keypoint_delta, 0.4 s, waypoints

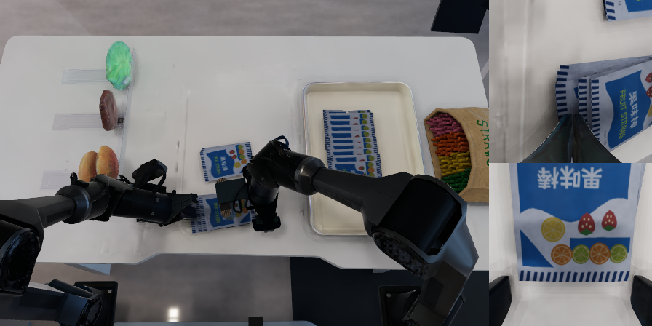R 17 843 235, -8 100 -4, -17 3 99, 86. L -125 838 216, 57 81 8, 81 -58 10, 0. Camera 857, -1 93 36, 100 1 0

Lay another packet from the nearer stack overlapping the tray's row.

R496495500497501498495498507 L500502499496504497495503497
